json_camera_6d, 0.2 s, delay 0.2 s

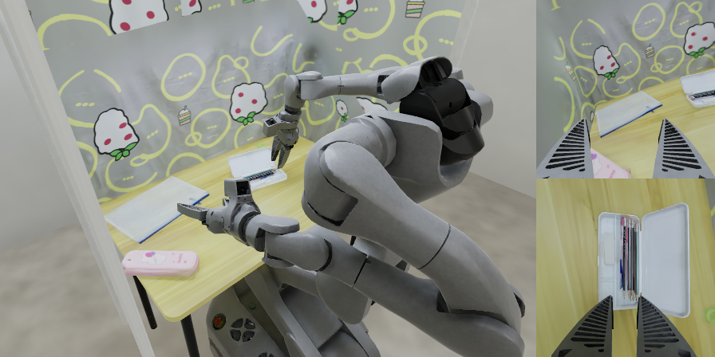R 36 -67 1330, -19 73 66, -48 -65 59, 41. L -174 70 891, -59 -13 79, 81 -7 59, 120. Camera 765, 0 -83 -56
{"right": {"position": [0.036, -0.067, 1.330], "rotation": [-0.858, 0.198, -0.474, -0.475, -0.655, 0.588], "gripper": 0.041}, "left": {"position": [-0.174, 0.070, 0.891], "rotation": [0.026, -0.989, -0.148, 0.806, -0.067, 0.589], "gripper": 0.120}}

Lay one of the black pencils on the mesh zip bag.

{"right": {"position": [0.038, -0.050, 1.343], "rotation": [-0.873, 0.273, -0.405, -0.472, -0.686, 0.553], "gripper": 0.011}, "left": {"position": [-0.174, 0.070, 0.891], "rotation": [0.026, -0.989, -0.147, 0.806, -0.067, 0.589], "gripper": 0.119}}
